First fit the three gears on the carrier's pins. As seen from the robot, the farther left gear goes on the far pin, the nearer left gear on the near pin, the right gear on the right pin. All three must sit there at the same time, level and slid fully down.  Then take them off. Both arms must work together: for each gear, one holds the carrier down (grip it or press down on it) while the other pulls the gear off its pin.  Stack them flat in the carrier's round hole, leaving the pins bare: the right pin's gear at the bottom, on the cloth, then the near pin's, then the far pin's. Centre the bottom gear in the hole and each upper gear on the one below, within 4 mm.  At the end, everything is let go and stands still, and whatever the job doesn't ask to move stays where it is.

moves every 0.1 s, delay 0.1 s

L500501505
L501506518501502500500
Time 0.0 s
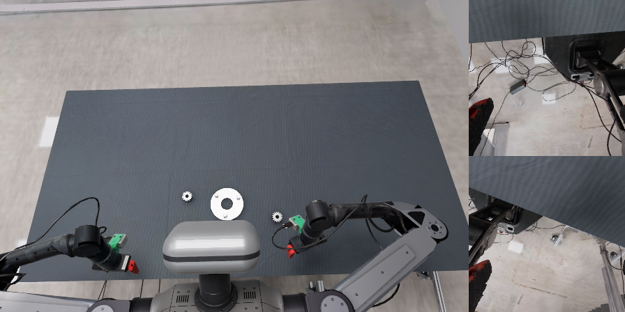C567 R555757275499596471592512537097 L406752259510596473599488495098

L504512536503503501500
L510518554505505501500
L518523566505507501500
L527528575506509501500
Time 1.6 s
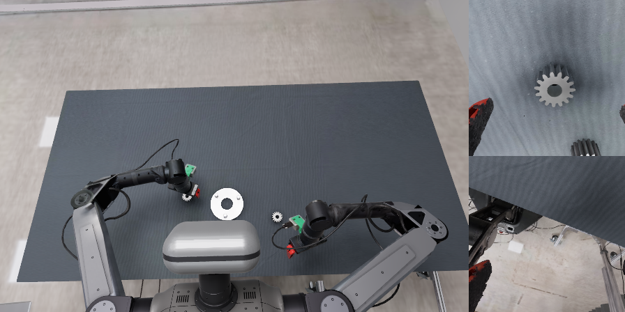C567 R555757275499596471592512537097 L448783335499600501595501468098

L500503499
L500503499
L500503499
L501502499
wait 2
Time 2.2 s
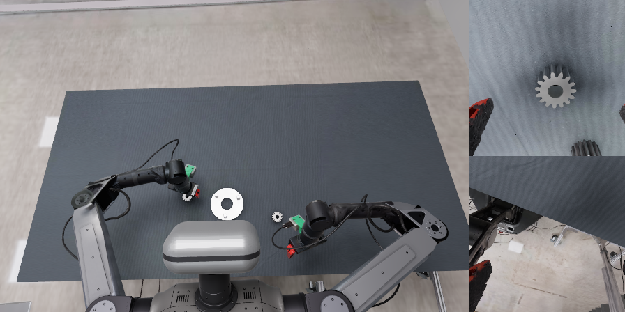C567 R555757275499596471592512537097 L448784335499600501595501468098

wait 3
L499503499500500500494
L499507498500500500494
L498511497499500500487
L498514496499500500490
L498515497500499499485
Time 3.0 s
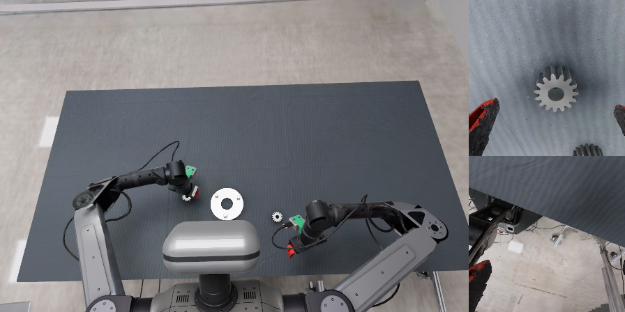C567 R555757275499596471592512537097 L447787334499600501595501468086

L499516497500499499489
L499516498499500500484
L499516498499500500489
L501513498500500500490
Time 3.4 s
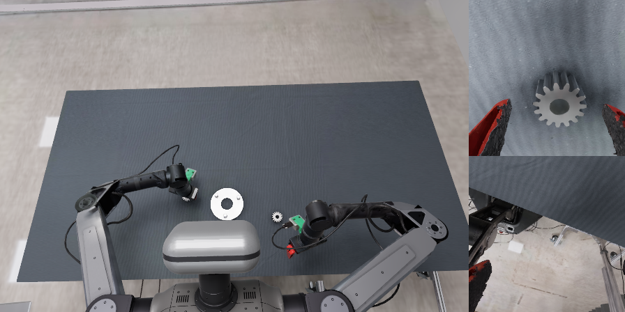C567 R555757275499596471592512537097 L447792334499600501595501468066

L502510498500500499494
L502507499499500499495
L500505499
L501502499500500500467
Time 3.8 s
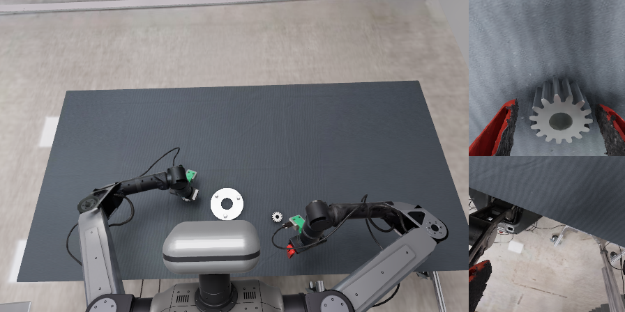C567 R555757275499596471592512537097 L447796334499600500595501468058

L501500499500500500468
L501500500500500500481
L501500500500500500484
L501499500500500500484
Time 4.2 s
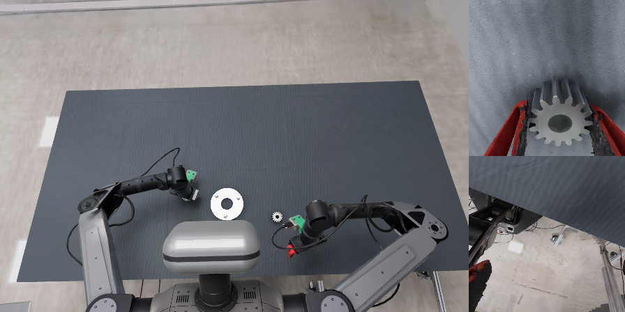C567 R555757275499596471592512537097 L447796334499600500595501468042

L501500500500500500484
L501498500
L501496500
L506491500
L512487500500501499490
L526480501500504499490
L536473504501505500490
L542470505502506500490
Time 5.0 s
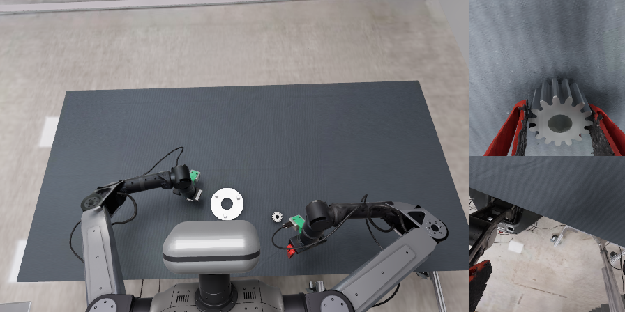C567 R555757275499596471592512537097 L452793333500600499594500467042

L544470505502506499490
L534475505502505500490
L525480505501503500490
L515487503
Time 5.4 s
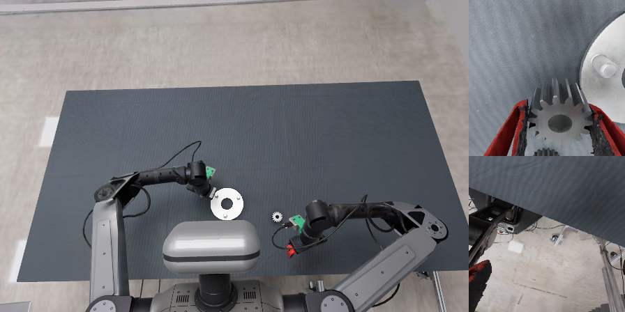C567 R555757275499596471592512537097 L466784333500600499592499460042

L509492503
L506494503
L504495503
L504496503
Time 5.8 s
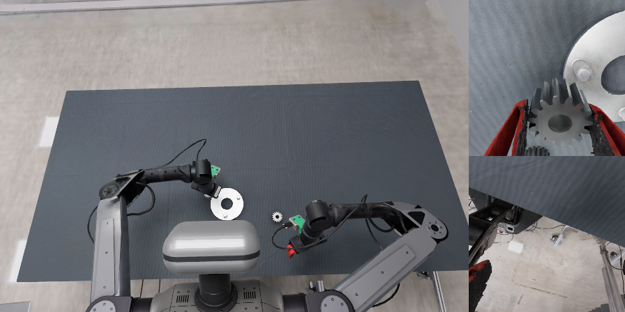C567 R555757275499596471592512537097 L470783333501600499591499460042

L503497502
L503498502
L503498502
L503499502
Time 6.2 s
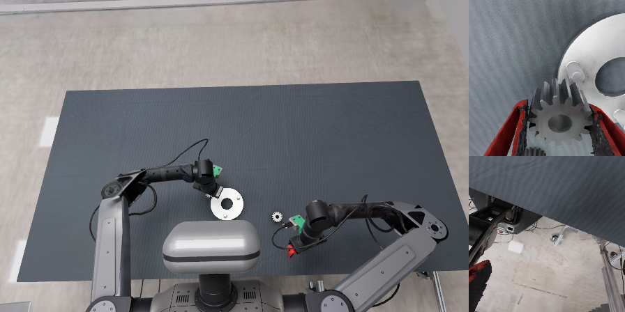C567 R555757275499596471592512537097 L472783334501600499591499460042

L503499502
L502499502
L501499501
L501500501
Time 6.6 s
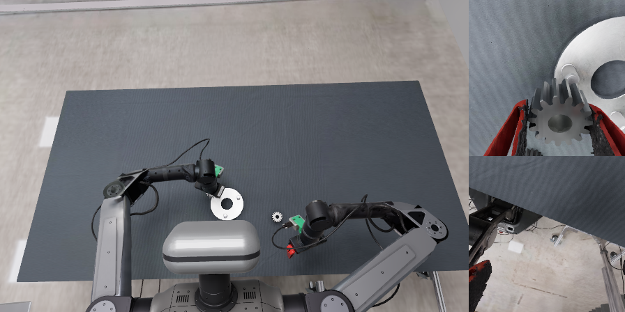C567 R555757275499596471592512537097 L473783334501600499591499460042

L501500501
L501501501
L501500502
L501500502
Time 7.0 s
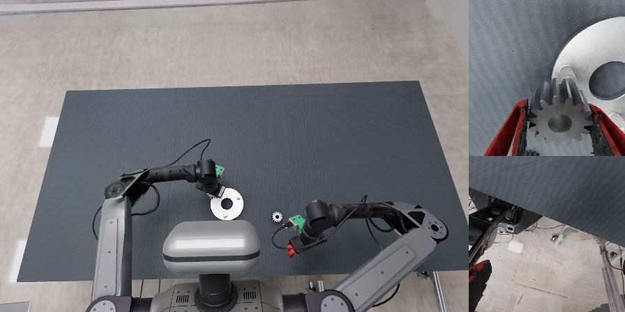C567 R555757275499596471592512537097 L474783334501600499591499460042

L501500502
hold
L501500501
L501500501
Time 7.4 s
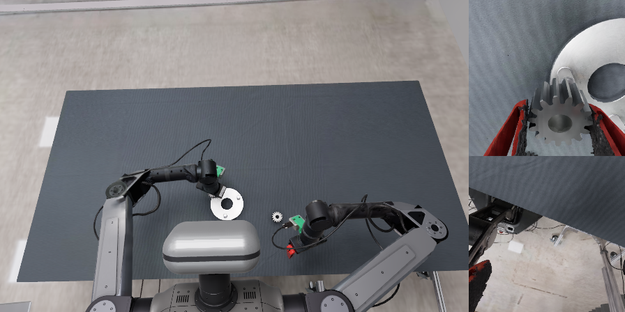C567 R555757275499596471592512537097 L475784334501600499592499460042

L501501501
hold
hold
L500498502
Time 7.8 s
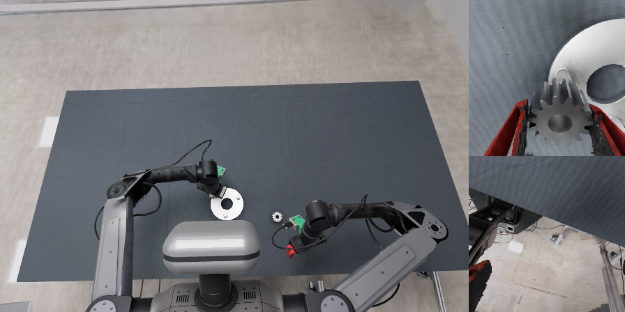C567 R555757275499596471592512537097 L475784334501600499592499460042

L499498502
L499498502
L500498502
L500498502
L499499501
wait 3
L502502500
L504504499
L506506498
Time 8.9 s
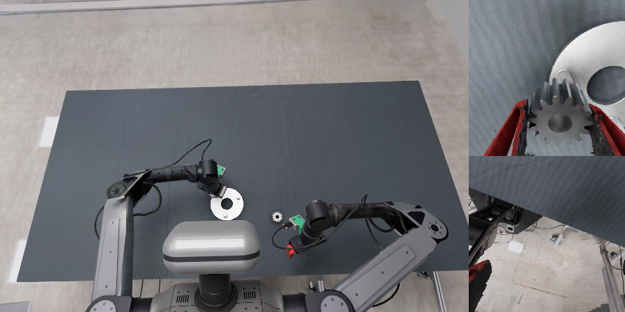C567 R555757275499596471592512537097 L475784334500600500592500460042

L507508496
L506508496
L505508496
L503507497
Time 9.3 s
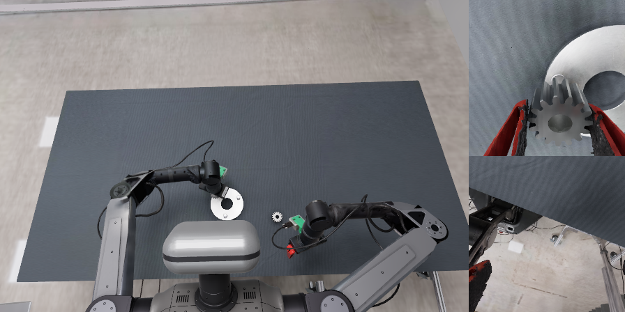C567 R555757275499596471592512537097 L477786334500600500592500460042

L502507497
L502506498
L502506498
L502505497
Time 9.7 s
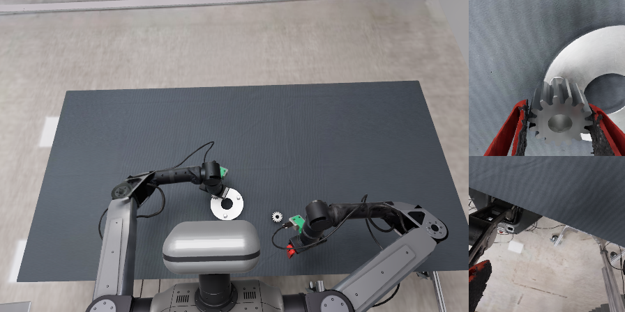C567 R555757275499596471592512537097 L477788334500600500592500461042

L502506497
L502507497
L502508497
L501511497
